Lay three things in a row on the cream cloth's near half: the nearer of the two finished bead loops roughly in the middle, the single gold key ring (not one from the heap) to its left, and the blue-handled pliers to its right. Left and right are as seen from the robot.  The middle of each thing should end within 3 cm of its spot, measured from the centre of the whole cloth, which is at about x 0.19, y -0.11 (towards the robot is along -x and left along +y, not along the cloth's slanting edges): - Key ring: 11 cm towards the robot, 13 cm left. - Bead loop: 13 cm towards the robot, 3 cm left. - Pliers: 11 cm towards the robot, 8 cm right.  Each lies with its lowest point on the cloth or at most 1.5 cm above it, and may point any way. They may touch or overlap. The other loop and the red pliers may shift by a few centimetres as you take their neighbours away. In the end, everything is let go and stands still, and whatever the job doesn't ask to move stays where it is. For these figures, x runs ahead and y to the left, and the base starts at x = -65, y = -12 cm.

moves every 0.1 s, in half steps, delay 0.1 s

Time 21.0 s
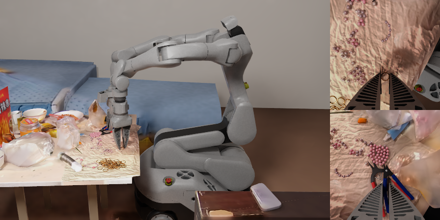C521 R421705715482598488445500583014e497606765 L445706659500600501586499551021e503571629 E500530

L502504500
hold
hold
R502490500 L502492500
R504478500 L502482500
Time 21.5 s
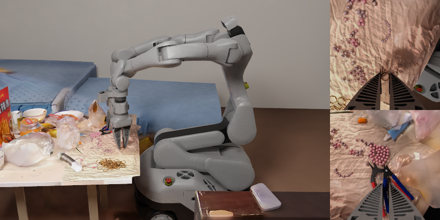C521 R421705715482598488445500583014e497606765 L445706659500600501586500551021e503571629 E500530

R514452494 L502464500
R520434494 L502450498
R512456498 L500464498
R502484502e496482512 L500486498e502484506
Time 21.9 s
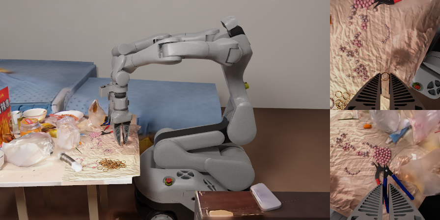C521 R423696714482598488445500583014e496603768 L445700659500600501586500551022e504568629 E500530

R502496498e498488506 L504498498
R498492494 L496494504
R502498492 L496496502
R500498494 L498498502
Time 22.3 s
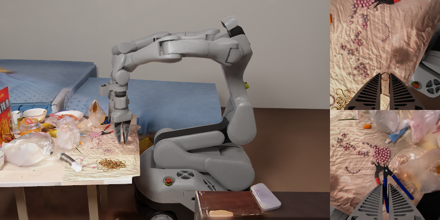C521 R424695715482598489444500583014e496601770 L446699658500600501586499551022e504566629 E500530

hold
hold
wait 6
R514502484500496500500 L510498488500498500500
R530502466500492500500 L518498476500494500500
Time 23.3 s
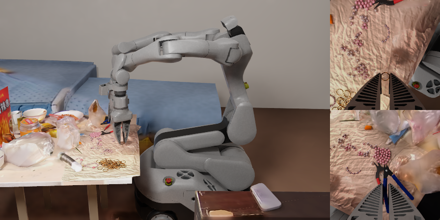C521 R424695714482598488444500583014e496601770 L446699659500600501586499551022e505566628 E500530

R551504441500486500500 L531496454500486500500
R565504421500480500500 L541494438500482498500
R573504411500478498500e498490484 L545492433498482498500e537482448
R575504409498478498500e498486476 L545494433498482500500e539480452
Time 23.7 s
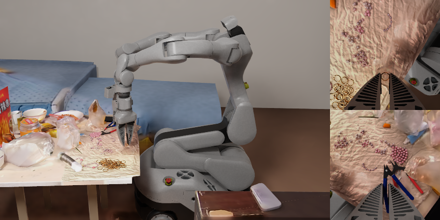C521 R435696702484598487436500577014e496601769 L453698650501600501581498559021e509565620 E500530

R557500421498480502500 L533502446500486502500
R551508435500484502500 L524514458500488502500
R536526458502490500500 L518528474500492500500
R526538474500492498500 L512534486
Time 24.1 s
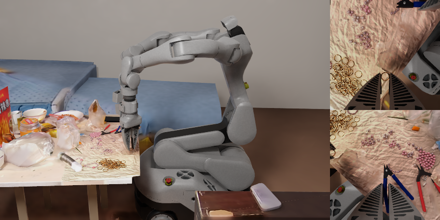C521 R446697687486598484427500569014e496600764 L458699641500600501575500566021e515563613 E500530

R510538490e502506494 L510530494e490500512
R504532498e500502498 L506524496e490496516
R496514498 L488506502
R496510500 L494508500
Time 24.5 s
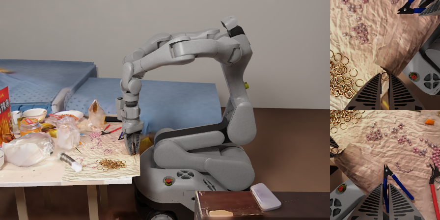C521 R449703684487598484426502567014e497602762 L460705640501600501575499567021e514564613 E500530

R498510502 L502508496
R498510502 L504508496
R498508502 L502506496e494496510
R500504502 L502506496e494496510
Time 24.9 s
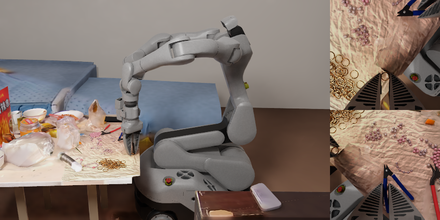C521 R448705684487598483426501567014e497603762 L460706639501600501575499567021e514564614 E500530

R500504502 L494498500
R500504502
hold
L502502498
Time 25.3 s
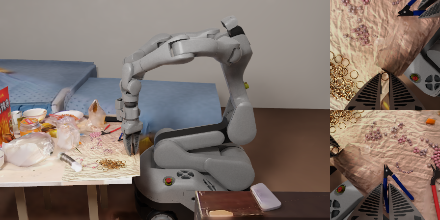C521 R448705684487598484426501567014e497603762 L459706640500600501575499567021e513564615 E500530

hold
hold
hold
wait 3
R500500500500500500514 L500500500500500500514
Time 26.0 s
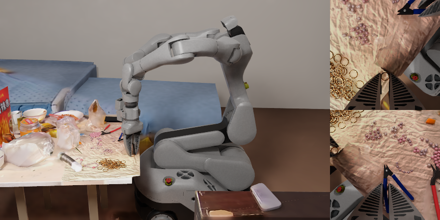C521 R448705684487598484425501567014e497603762 L460706639500600501575499567021e513564615 E500530

R500500500500500500513 L500500500500500500507
R500500500500500500509
hold
hold
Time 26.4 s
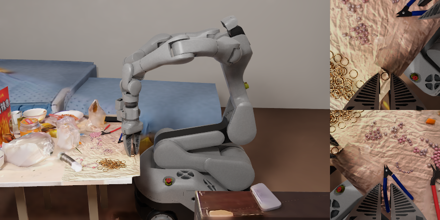C521 R448705684487598484425501567025e497603762 L460706639500600501575499567029e513563615 E500530

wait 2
R500480500 L496474498
R500460500 L494446498
R500434518 L456440473504486508500
R502420538 L419448447508472514500
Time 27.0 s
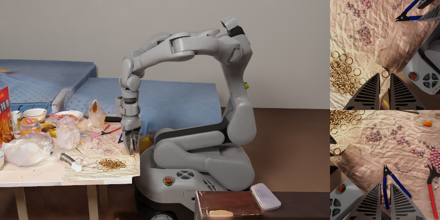C521 R449701685487598484425501567025e496601764 L458700638500600502573499568028e515561614 E500530

R499436570 L397474431512464520500
R501456590 L389496431514462522500
R503466598 L393510425514460520500
R503468596e513462592 L393512423514460520500
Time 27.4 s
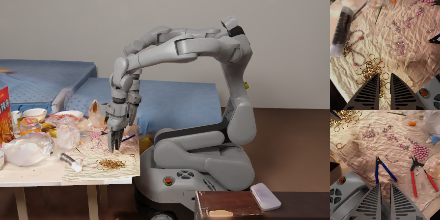C521 R450690700487598484425501566025e496594778 L437694625485599508554502584028e517563611 E500530

R501472582e515464574 L411512435512468518500
R495472566 L429514445508474514500
R497480548 L448510463506480510500
R500488538 L462510474504486506500
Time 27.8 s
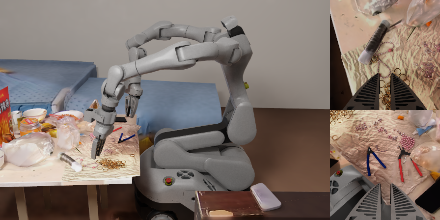C521 R450685715487598484425501567025e498589792 L419695613471595510534500594028e514569611 E500530

R500492522 L478506486504492504500
R502492512e504474510 L486504494e498516496
R500494504e502474506 L492502500
R492488498 L510514494
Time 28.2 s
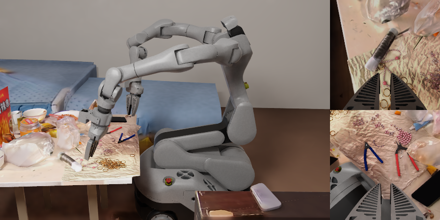C521 R451685720487598484426501567025e500587796 L413695611467594511530500595028e513572612 E500530

R496494498 L508510496
L504504496
L504504498
L502504498
hold
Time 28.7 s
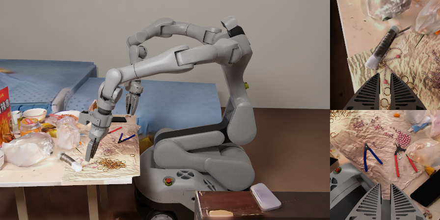C521 R450684719487598484426501567025e500585796 L414696610467594511529499596028e512573612 E500530

hold
hold
hold
L498516502500502500500
L496528502500504502500
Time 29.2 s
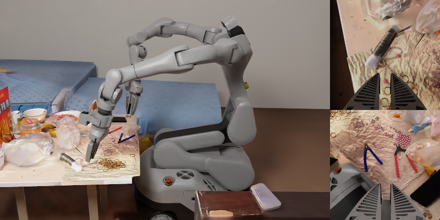C521 R450684719487598484425501567025e500585796 L414697610468594511529499596028e512574612 E500530

L494530502500506502500
L496526500
L496522500500504500500
L496518500
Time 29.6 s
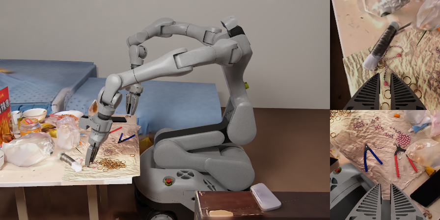C521 R450684719487598484425501567025e500585796 L413702610467594512532499595028e511576613 E500530

L498512500500504500500
L500510500
L498510498
L498512498
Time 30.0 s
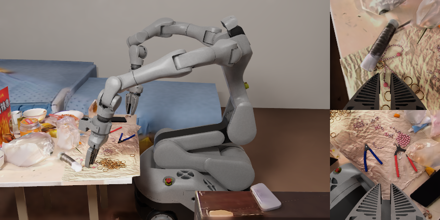C521 R450684719487598484425501567025e500585796 L413704610468594513534499594028e510578614 E500530

L500510498
L500508500
L500508500
L498506500
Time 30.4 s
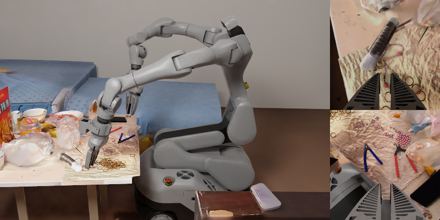C521 R450684719487598484425501567025e500585796 L413705610468594513534499594028e509579615 E500530

L500504500
hold
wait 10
L500504498500500500495
L500504498500500500495
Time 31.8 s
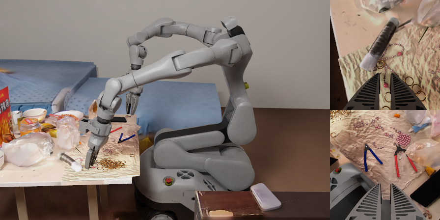C521 R450684719487598484425501567025e500585796 L413705610468594513534499594027e509579615 E500530

L502504500500500500495
L502504502500500500495
L502504502500500500495
L502504502500500500495
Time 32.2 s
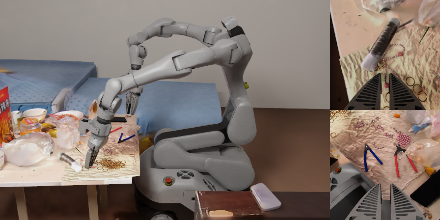C521 R450684719487598484425501567025e500585796 L413705610467594512534500594020e510579615 E500530

L502502502500500500495
L502502502500500498495
L502502502500500498495
L502502500500500500495
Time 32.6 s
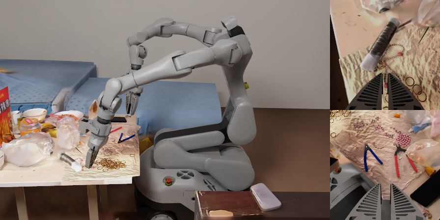C521 R450684719487598484425501567025e500585796 L413705610467594512534500594013e510579615 E500530

L502502500500500500495
L502502500500500500495
L502502500500500500495
hold
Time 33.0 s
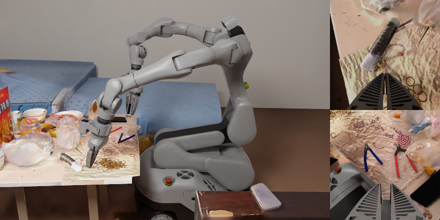C521 R450684719487598484425501567025e500585796 L413706610467594512534500594005e510579614 E500530

hold
L502502500500498498508
L508492500
L514484500
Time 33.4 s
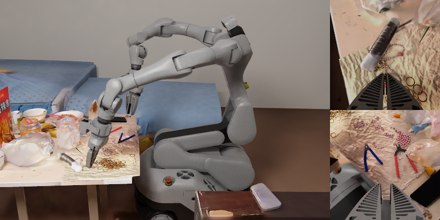C521 R450684719487598484425501567025e500585796 L413706610467594512534500594005e511578614 E500530

L522454500
L526426498
L514444498
L500476496
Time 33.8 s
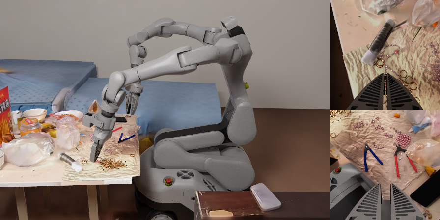C521 R450684719487598484425501567025e500585796 L418698611468594512534500594005e515573609 E500530

L498494498
L498496498
L498496498
L498496498
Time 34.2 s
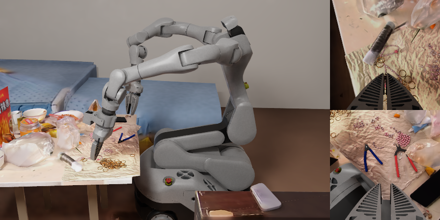C521 R450684719487598484425501567025e500585796 L418696610468594512534500594005e517572608 E500530

hold
hold
hold
hold
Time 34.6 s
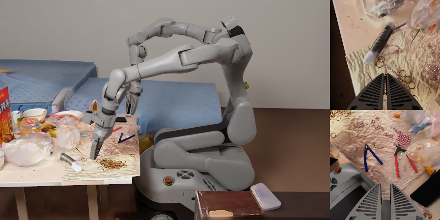C521 R450684719487598484425501567025e500585796 L418696610468594512534500594005e517572608 E500530

hold
hold
hold
hold
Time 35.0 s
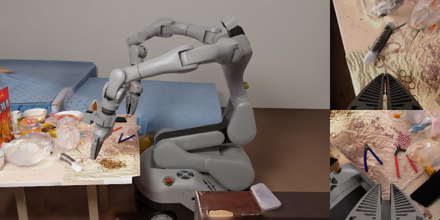C521 R450684719487598484425501567025e500585796 L418696610468594512534500594005e517572608 E500530

hold
hold
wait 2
L510502516500516500500
L522502530500530500500
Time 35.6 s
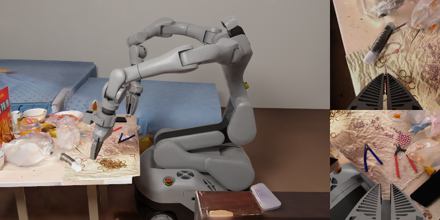C521 R450684719487598484425501567025e500585796 L419696610468594512536500593005e517571608 E500530

L533496556502550502500
L543494573502564502500
L545492583502570502500
L545492583502570502500
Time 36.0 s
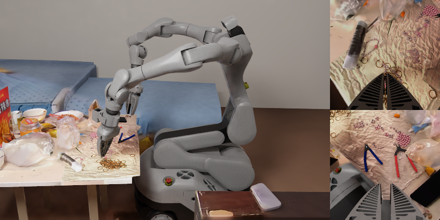C521 R450684719487598484425501567025e500585796 L428697621475594523568500574005e520570605 E500530

L547494581502570500500
L549496581502570500500e498510498
L549496583502572502500e494512500
L559506579502570498500
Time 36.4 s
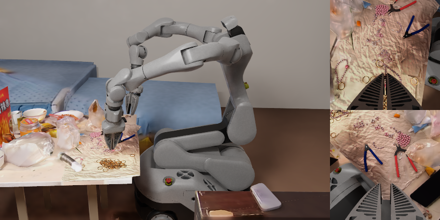C521 R450684719487598484425501567025e500585796 L437695636489594532595500531005e520569605 E500530

L559506577502570498500
L555504577502572500500
L551506567500564500500
L543506561500554500500
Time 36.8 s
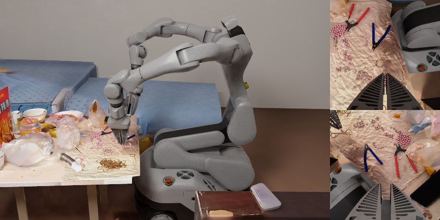C521 R450684719487598484425501567025e500585796 L449696651506594534598500482005e516571609 E500530

L531518546500540500500
L524532534500532498500
L516536520500518498500
L510536510500508500500
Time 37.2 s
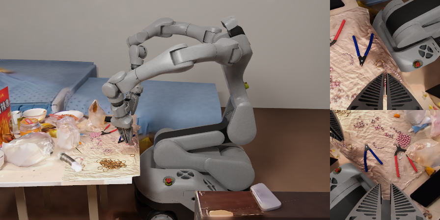C521 R450684719487598484425501567025e500585796 L455699659515594531591499458005e511573614 E500530

L504528504
L504520502
L504514502
L502510502e490498514
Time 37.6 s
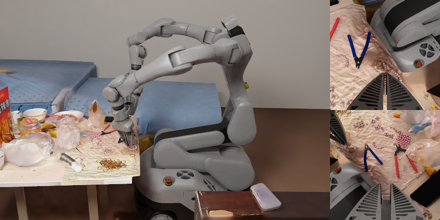C521 R450684719487598484425501567025e500585796 L455704659515594531590500456005e510575615 E500530

L502508500e492496514
L494496506
L498498504
hold
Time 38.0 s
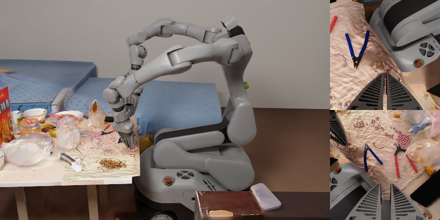C521 R450684719487598484425501567025e500585796 L456705659516594530590499456005e509575617 E500530

hold
hold
hold
L500500502500500500519
